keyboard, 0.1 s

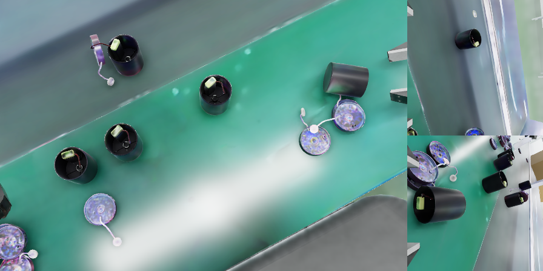R 358 724 286, -88 48 2, 16 25 95, 87. L -371 619 63, -18 57 80, 98 3 20, 107. Camera 786, 0 97 23, 100 0 0

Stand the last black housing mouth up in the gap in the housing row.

R> a1 f1
